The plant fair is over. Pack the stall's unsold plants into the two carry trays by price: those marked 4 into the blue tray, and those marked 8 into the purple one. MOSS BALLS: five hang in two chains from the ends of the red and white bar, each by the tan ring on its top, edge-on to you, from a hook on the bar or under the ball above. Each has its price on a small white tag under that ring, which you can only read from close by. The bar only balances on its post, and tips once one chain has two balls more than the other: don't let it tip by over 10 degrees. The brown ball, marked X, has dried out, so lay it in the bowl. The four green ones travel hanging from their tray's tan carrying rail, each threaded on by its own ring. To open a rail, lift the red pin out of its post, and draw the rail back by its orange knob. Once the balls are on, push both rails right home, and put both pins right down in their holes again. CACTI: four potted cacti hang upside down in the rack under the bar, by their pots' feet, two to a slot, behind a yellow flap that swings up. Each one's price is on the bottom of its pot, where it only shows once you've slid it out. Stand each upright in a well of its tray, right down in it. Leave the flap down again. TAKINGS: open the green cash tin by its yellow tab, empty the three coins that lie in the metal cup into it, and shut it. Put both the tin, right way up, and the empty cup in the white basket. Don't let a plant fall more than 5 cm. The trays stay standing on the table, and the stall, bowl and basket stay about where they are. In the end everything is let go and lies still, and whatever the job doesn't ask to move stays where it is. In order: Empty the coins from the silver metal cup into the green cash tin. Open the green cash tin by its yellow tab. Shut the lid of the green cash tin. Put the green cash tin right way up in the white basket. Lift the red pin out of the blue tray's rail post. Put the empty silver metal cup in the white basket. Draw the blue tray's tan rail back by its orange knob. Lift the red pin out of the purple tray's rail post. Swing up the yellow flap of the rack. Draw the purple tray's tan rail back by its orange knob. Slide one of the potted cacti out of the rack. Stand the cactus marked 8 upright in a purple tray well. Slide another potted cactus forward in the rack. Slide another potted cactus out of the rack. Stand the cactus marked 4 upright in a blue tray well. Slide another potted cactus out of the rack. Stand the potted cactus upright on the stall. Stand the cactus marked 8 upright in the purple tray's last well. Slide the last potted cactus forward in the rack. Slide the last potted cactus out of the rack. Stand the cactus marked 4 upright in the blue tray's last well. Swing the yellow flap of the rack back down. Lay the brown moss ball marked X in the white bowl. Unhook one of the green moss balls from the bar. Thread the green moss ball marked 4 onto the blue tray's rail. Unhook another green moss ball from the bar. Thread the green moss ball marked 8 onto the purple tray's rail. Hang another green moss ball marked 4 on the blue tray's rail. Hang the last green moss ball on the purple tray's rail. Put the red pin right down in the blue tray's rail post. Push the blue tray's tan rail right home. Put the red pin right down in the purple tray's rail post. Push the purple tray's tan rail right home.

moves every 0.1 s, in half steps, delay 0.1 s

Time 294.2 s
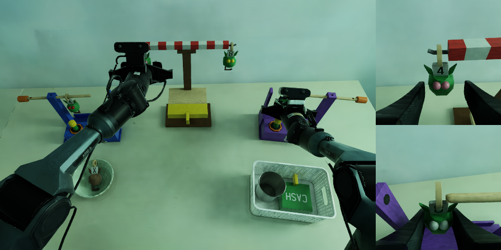C555 R578659387511547587599502487036 L466619391499541591600502500056

R500508496498500501490 L497504524
R507506496 L498500513
R513506495498500501504 L497496506
R516502496 L496494505
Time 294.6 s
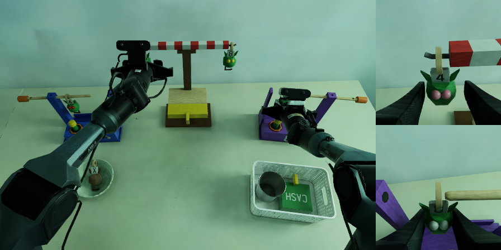C555 R578660386511548587599502486036 L466621394499542591600502500056

R516502496500500500490 L496496505
R516502496 L496496505
R516500496500500500504 L497496504
R511498499
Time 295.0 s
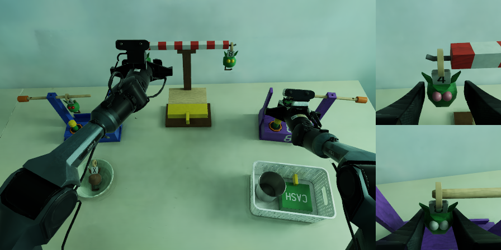C555 R581660386511548587599502486036 L466621394500541591600501500056

R504498500500500500490
hold
R500498500500500500504
L497500499500500500474
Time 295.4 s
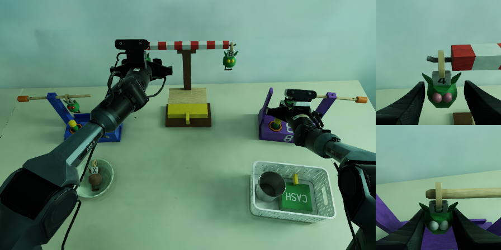C555 R582660386511548587599502486036 L466620394500541591600500500056

R500498500500500500490 L499500498500500500474
L500500500500500500487
R500498500500500500504 L500500500500500500494
L499500498500500500494
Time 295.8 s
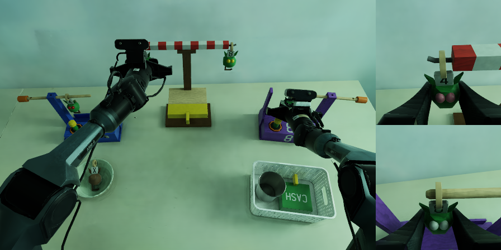C555 R582660386511548587599502486036 L466620394500541591600500500036

R500498500500500500490 L499500498500500500493
hold
R500500500500500500504 L500500500500500500504
hold
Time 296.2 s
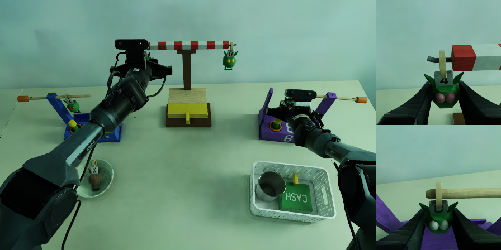C555 R582660386511548587599502486036 L466620394500541591600500500036

R500498500500500500490 L500500500500500500490
hold
R500500500500500500504 L500500500500500500504
R517498498 L499494498
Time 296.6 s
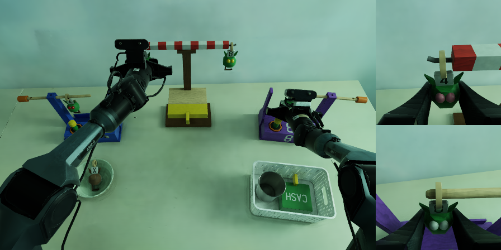C555 R582660386511548587599502486036 L466620394500541591600500500036

R536498495500500500490 L499486498500500500490
R548498492 L500486500
R552498491499500498504 L499488498500500500504
R550498492 L497490499
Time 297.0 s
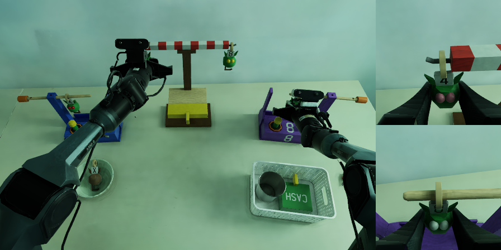C555 R589660385512548587599502485036 L466620394501542591600500499036

R545498492497498499490 L496490500
R531498495 L496490500502498499490
R527496495499498498504 L488488499
R525496496 L482488500502498499504
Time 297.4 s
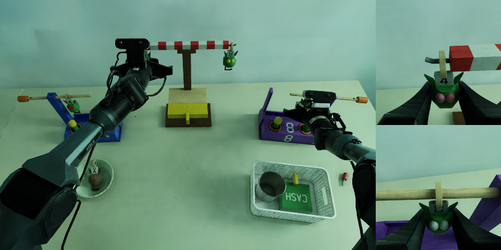C555 R596660384512549587599502486036 L466620394501542591600500499036

R528496497499500498490 L479488500
R525496496 L483490498502500499490
R517498498498500501504 L491492496
R507498501 L494496497500502500504
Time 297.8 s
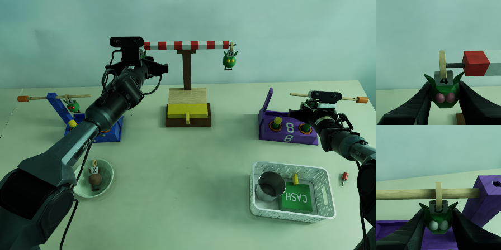C555 R600660383512549586599501486036 L463619395499541591600500501036

R503498501500500500490 L491496496
L486494496500502500490
R501496502500500500504 L485494497
L492494498502502499504
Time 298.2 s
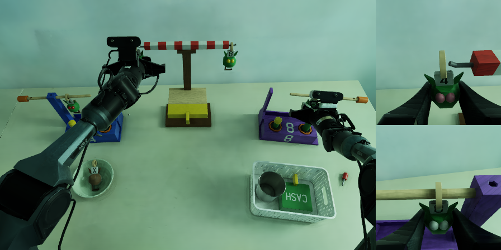C555 R600660383512549586599501486036 L461619395499542591600501501036

R501498502500500500490 L499496498
L503496496502502499490
R501496502502500499504 L503494496
R500498500502500499514 L503494496502502499504
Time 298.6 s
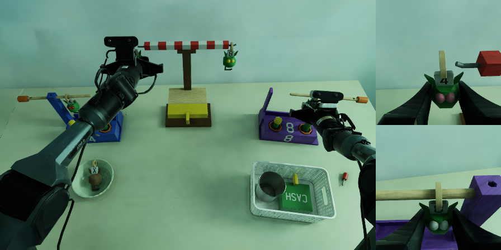C555 R600660383512550586599501486036 L459619395499542591600500501036

R500498500500500500509 L504494498
L504494498
L502496499500502500490
hold
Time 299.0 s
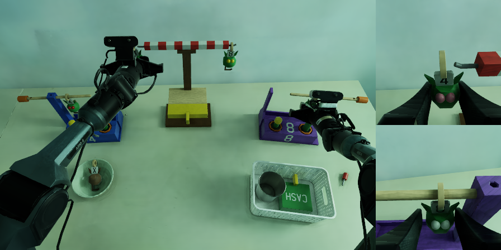C555 R600660383512549586599501486045 L460618394500541591600500500036

L500500500501500502504
hold
hold
L502500499500500500490
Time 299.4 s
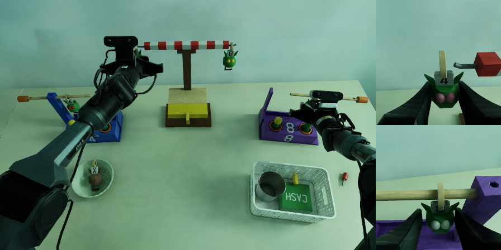C555 R600660383512549586599501486045 L460618394500541591600500500036

hold
L500500500500500500504
hold
R498484474 L498504471
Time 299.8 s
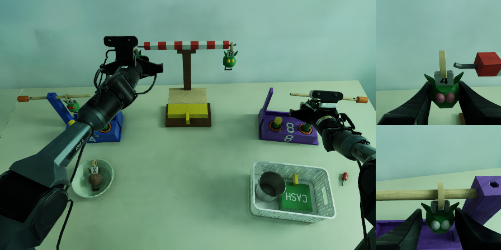C555 R600660383512550586599501486045 L460618394500541591600500500036

R493468449 L498508440497502499490
R491468446 L497506438
R470472448496496502500 L488516443495506498504
R451476451492492502500 L476530447490510498500
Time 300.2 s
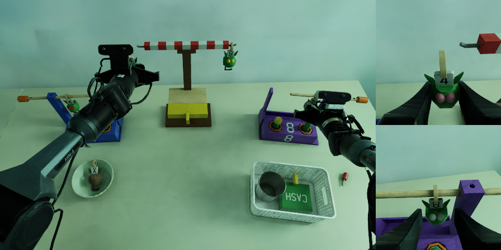C555 R600653377513548587599501485045 L457619386500543590600500500036

R442478451490490503500 L466538450487512500500
R427478462490488503500 L451544456487510498490
R416480470490486503500 L444548459488510495490
R413480474490486503500 L444550464490508494504
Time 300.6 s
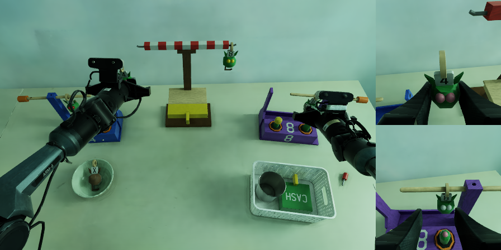C555 R594646371509550586599502488045 L452625377506548587600499493036

R411480482490486503511 L444550464493506495500
R410478489492486502511 L446550463494504494500
R412476497493488499505 L447548465496502493500
R414470505496488500500 L445546473502498495500
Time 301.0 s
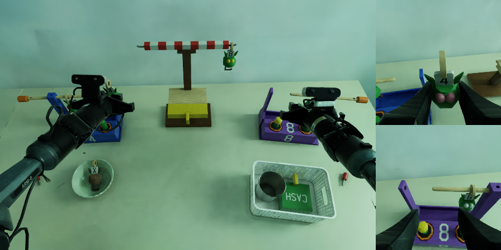C555 R581641369503553585600503494055 L442634371510553584599497491036

R414466512497490499500 L444546480504496495490
R415468516497490499500 L444546484505494497490
R416468517499492498500 L447542508510490502504
R416470517499492498500 L449540527514488504500
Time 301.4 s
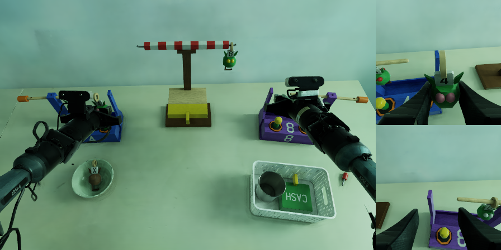C555 R568633371499552585600502499055 L432642366510552585599494492036

R416476517499494498500 L449542541513486507500
R417480519 L451548553512484510490
R416484520498496496500 L457550564511484512490
R418486521498498496500 L458544570512484514504
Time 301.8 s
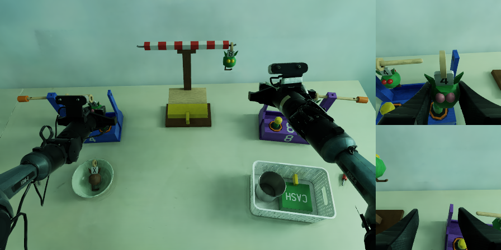C555 R556625375498550587600502502055 L425648372503546589600499497036

R417486519501500497500 L468538563510488510500
R417486519504500498500 L475536552508492507500
R422488519504502498500 L483538541505494504500
R442498515 L488528529504496503500
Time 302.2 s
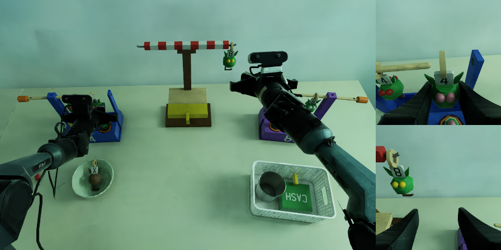C555 R544618379498546589600501501055 L421655381496542591600505502036

R451502510499502498500 L490522524
R456504510499500498500 L491516521
R457504509502502499500 L491516521
R459506508 L492514518
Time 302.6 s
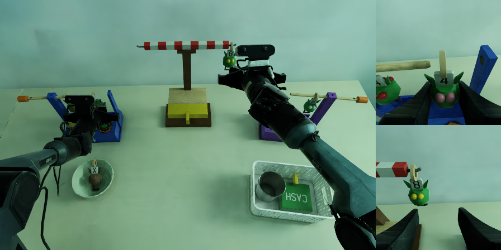C555 R537615381499544590600502500055 L421658384495541591600506503036

R463510506 L492514515500498500490
R466512504498500496500 L494512514502498499504
R470514503 L495510512
R471514504498500496500 L495512512502498499490
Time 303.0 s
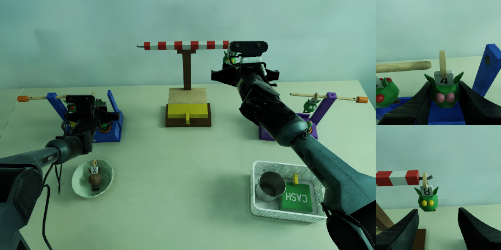C555 R533612382500542591600503498055 L420660385495541591600506503036

R471514504 L495512512
R472514503499498498500 L495510512500498500504
R476518502 L494508510
R480520501 L494506510
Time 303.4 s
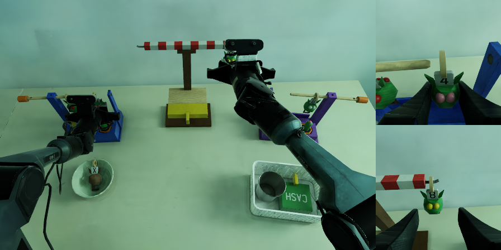C555 R531611383501541591600503498055 L420660386495541591600505503036

R482520500 L495508507
R482520500 L494510506
R484520500497498495500 L496512505
R483522498497498495500 L496508505
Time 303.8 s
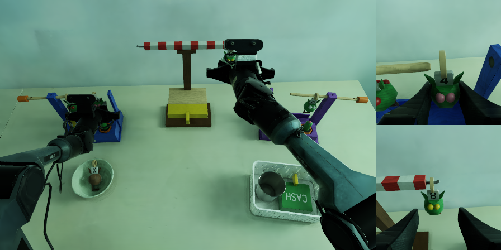C555 R531611383501540591600503498055 L420660387494541591600505504036

R486518499 L497504504
R493514499
R499510498
R502506499
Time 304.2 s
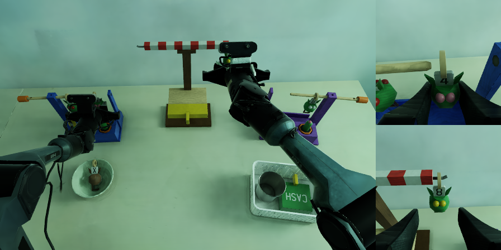C555 R528613383500541591600502499055 L420661387494541591600506504036

R502504499 L499502498500500500490
hold
L500500500500500500504
hold
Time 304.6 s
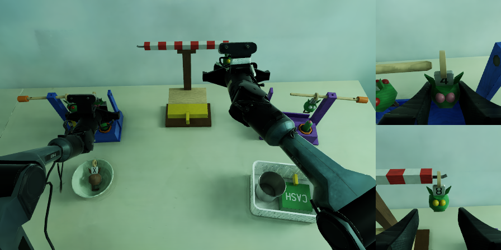C555 R529614383501541591600501499055 L420661387494541591600506504036

hold
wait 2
R502510524 L497502499500498500500
R500520543 L493502499500496500500
R500516543 L493502499
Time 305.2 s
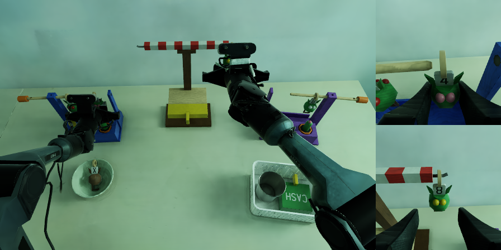C555 R528615384501542591600501498055 L419661387494541591600506504036

R502512542 L496500500
R500504538
R497502538
R497502533
